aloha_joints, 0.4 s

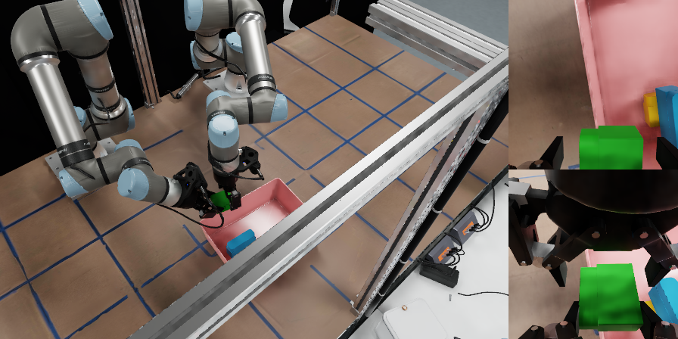R joints 77 -80 120 -133 -45 -87, 544 -165 159, 18 68 -71, 97 -25 1, 56. L joints -122 -127 -66 -77 90 -108, 553 -128 158, -1 0 -100, 97 -25 -1, 87. Camera 1143 -543 1172, -48 42 -77, 65 76 1
[-2.134, -2.216, -1.160, -1.336, 1.575, -1.877, 0.99, 1.348, -1.391, 2.096, -2.327, -0.786, -1.525, 0.64]

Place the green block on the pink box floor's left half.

[-2.134, -2.217, -1.164, -1.332, 1.575, -1.877, 0.54, 1.348, -1.391, 2.096, -2.326, -0.786, -1.525, 0.41]
